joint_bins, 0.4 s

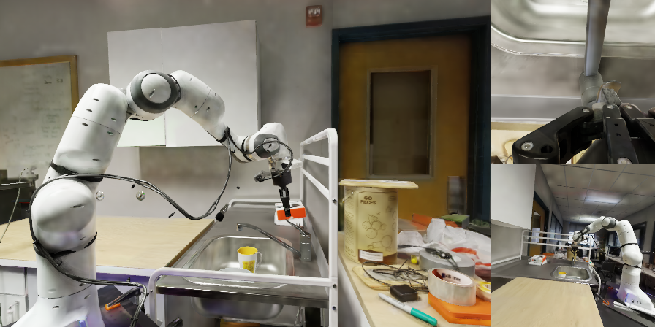R joints -11 21 -5 -101 -5 129 44, 652 -199 325, 10 -12 -99, 84 55 1, 0. Camera -134 -677 557, 75 66 -4, 66 -75 -1

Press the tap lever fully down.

131 129 128 112 126 145 134 0
